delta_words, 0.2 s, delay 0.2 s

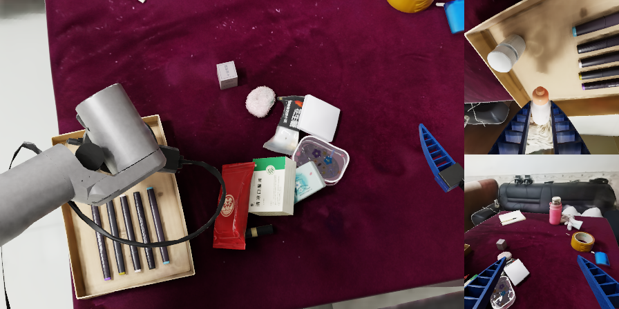R 327 755 249, -47 24 85, 88 3 47, 102. L -228 918 230, -32 94 14, -7 12 -99, 26. Camera 1010, 0 97 25, 100 0 0

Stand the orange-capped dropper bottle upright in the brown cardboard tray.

R open 1 L left 2 down 2 away 6 tipaway 16 ccw 18 tipright 19 close 7
